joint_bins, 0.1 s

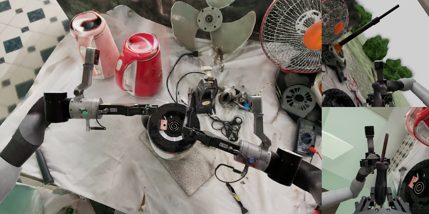R joints 70 64 -109 -108 120 4 42, 349 -31 304, 19 98 3, 47 -7 -88, 24. L joints -10 47 20 -100 -90 49 -40, 382 72 327, 16 -99 3, -52 -5 85, 46. Camera 129 1 901, 42 8 -91, 18 -98 0

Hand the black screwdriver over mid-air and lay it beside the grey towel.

127 125 128 130 128 127 130 0 127 126 130 129 129 127 127 163
